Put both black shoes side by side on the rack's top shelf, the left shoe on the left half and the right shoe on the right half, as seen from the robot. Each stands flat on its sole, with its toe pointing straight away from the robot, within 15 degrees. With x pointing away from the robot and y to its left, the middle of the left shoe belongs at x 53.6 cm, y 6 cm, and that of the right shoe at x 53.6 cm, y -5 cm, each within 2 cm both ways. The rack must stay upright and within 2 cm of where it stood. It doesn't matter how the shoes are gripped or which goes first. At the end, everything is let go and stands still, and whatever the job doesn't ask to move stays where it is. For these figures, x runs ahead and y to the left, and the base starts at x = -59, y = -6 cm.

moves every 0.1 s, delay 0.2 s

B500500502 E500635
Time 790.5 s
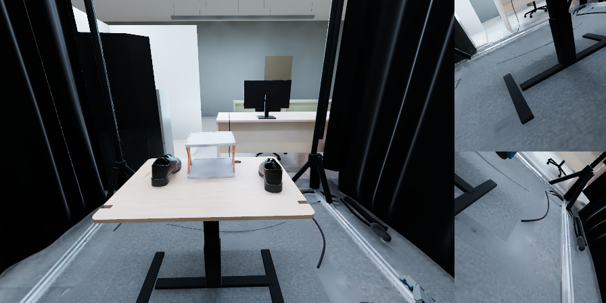C524 R623672360486572568401495486141e620641258 L390701334471541586596509527144e376647248 E500527

E500635
E500589
E500524
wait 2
R500493500e500493500 L500493500e500493500
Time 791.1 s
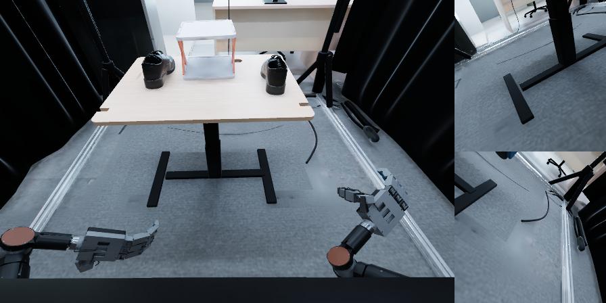C546 R623667357486572568401495486141e620635255 L390696330471541586596509527144e376641244 E500546

R500486500e500486500 L500486500e500486500
R500482500e500482500 L500482500e500482500
R500482500e500482500 L500482500e500482500
R500482500e500482500 L500482500e500482500
R500482500e500482500 L500482500e500482500
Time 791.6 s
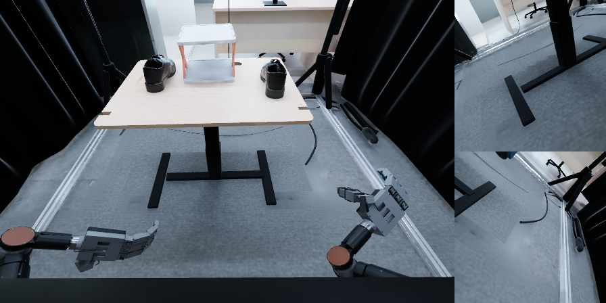C546 R623667357486572568401495486141e620636255 L390696330471541586596509527144e376642244 E500546

R500482500e500482500 L500482500e500482500
R500483500e500483500 L500483500e500483500
R500483500e500483500 L500483500e500483500
R500482500e500482500 L500482500e500482500
R500482500e500482500 L500482500e500482500
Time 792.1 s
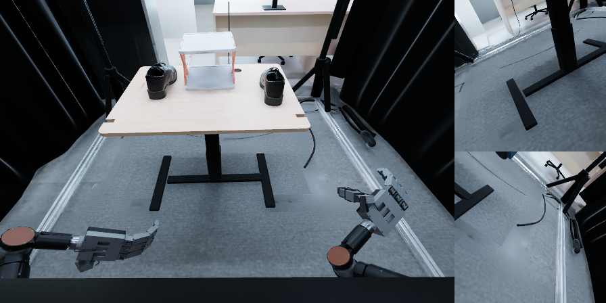C546 R623667357486572568401495486141e620636255 L390696330471541586596509527144e376642244 E500546

R500482500e500482500 L500482500e500482500
R500482500e500482500 L500482500e500482500
R500482500e500482500 L500482500e500482500
R500483500e500483500 L500483500e500483500
R500483500e500483500 L500483500e500483500
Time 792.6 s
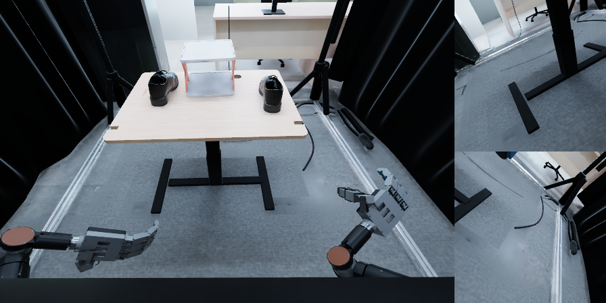C546 R623667357486572568401495486141e620636255 L390696330471541586596509527144e376642244 E500546

R500482500e500482500 L500482500e500482500
R500482500e500482500 L500482500e500482500
R500482500e500482500 L500482500e500482500
R500482500e500482500 L500482500e500482500
R500482500e500482500 L500482500e500482500
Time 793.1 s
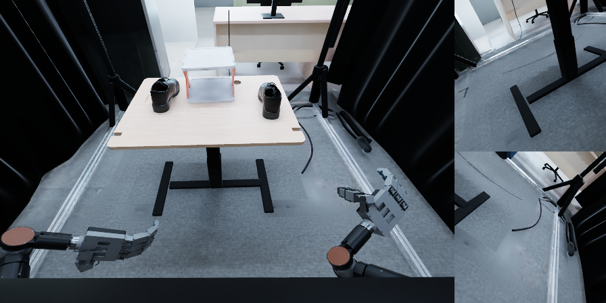C546 R623667357486572568401495486141e620636255 L390696330471541586596509527144e376642244 E500546

R500483500e500483500 L500483500e500483500
R500483500e500483500 L500483500e500483500
R500482500e500482500 L500482500e500482500
R500482500e500482500 L500482500e500482500
R500482500e500482500 L500482500e500482500
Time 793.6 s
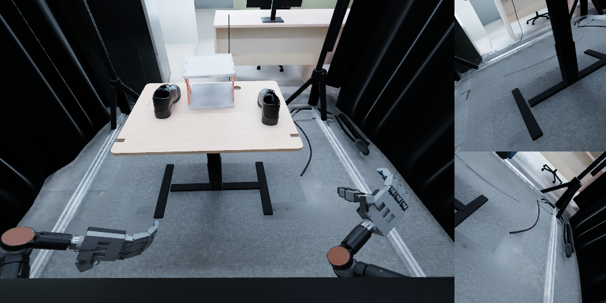C546 R623667357486572568401495486141e620636255 L390696330471541586596509527144e376642244 E500546

R500482500e500482500 L500482500e500482500
R500482500e500482500 L500482500e500482500
R500482500e500483500 L500482500e500483500
R500482500e500483500 L500483500e500483500
R500483500e500482500 L500483500e500482500
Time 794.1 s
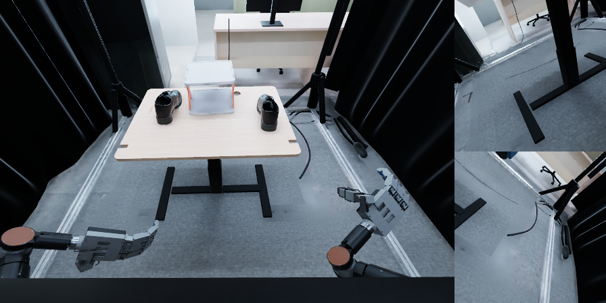C546 R623667357486572568401495486141e620636255 L390695330471541586596509527144e376642244 E500546

R500483500e500482500 L500482500e500482500
R500482500e500482500 L500482500e500482500
R500482500e500482500 L500482500e500482500
R500482500e500482500 L500482500e500482500
R500482500e500482500 L500482500e500482500
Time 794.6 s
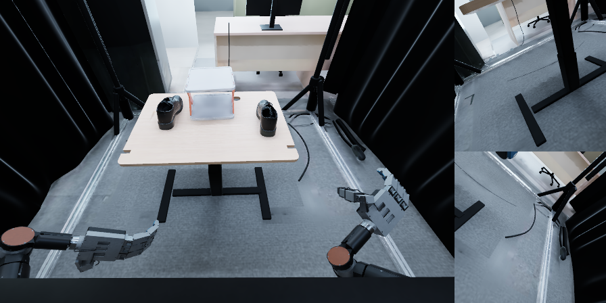C546 R623667357486572568401495486141e620637255 L390696330471541586596509527144e376642244 E500546

R500482500e500482500 L500482500e500482500
R500489500e500489500 L500489500e500489500
R500496500e500496500 L500496500e500496500
Re500499500 Le500499500
Re500499500 Le500499500
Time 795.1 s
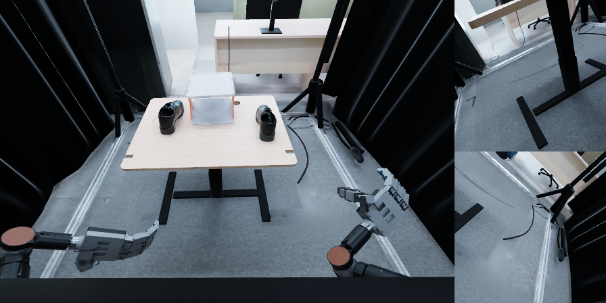C546 R623667357486572568401495486141e620636255 L390696330471541586596509527144e376642245 E500546

Re500499500 Le500499500
Re500499500 Le500499500
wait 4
R504497501500501501477 L501498501500500500474
R507496501501501501477 L501496502500500499474
R514493502502502502500 L502491505501500498500
R521490503502504503500 L504487507501499498500
R525492507500503505500 L505483509501499497500
R527495511498502507500 L506480511502500496500
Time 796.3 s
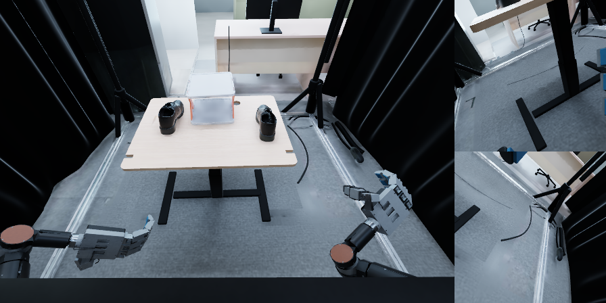C546 R629664358487570570401492489115e624635255 L391692331472542586596507528114e376642246 E500546

R527494515497500509500 L508476513502500495500
R526494519496498510500 L509472513501500494500
R522490522495495510500 L510468513502501494500
R517486525495492511500 L510466514502502494500
R509477527496488510500 L511463512502502494500
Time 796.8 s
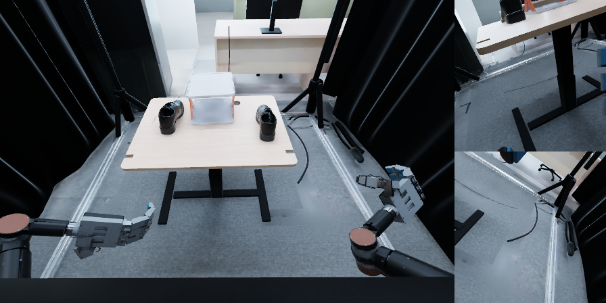C546 R642662367472572563404473488116e637632256 L396678338477542588596496528114e377641253 E500546

R501469528497484508500 L512460511503503493500
R491457524499479506500 L512459508502504493500
R482447521500475504500 L512458506502504494500
R470437511502471499500 L512458504502505495500e490492515
R461430502505468496500 L511459501501506495500e485491515
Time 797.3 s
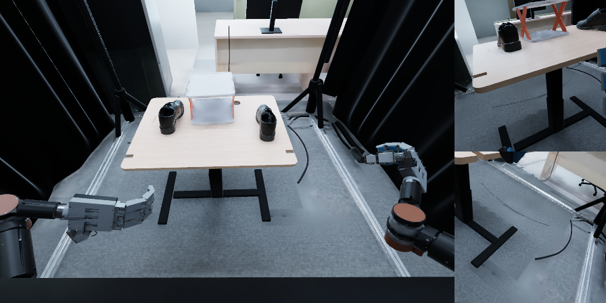C546 R639643381442570542420459457117e656621256 L403657342488542590596483521115e377637264 E500546

R454432487506465491500 L510461495500507496500
R448433474508464486500 L510462492499507496500
R449447459509464481500 L509464489498508496500e486489514
R451460449510463477500 L508466486498508497500e480489511
R464478443511465474500 L506471482497508499500
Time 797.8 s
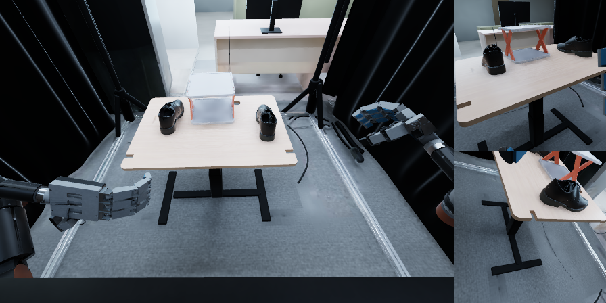C546 R607606367445584504468484407119e671608253 L409634337505545589596474508115e372632273 E500546

R474489438513466472500 L505473480495509499500
R482499438514467475500 L504476479495509499500e484489509
R488505439517467477500 L503479479495508499500e478490503
R491511442518468482500 L500484478493507500500
R494515445518468485500 L500486478493507499500
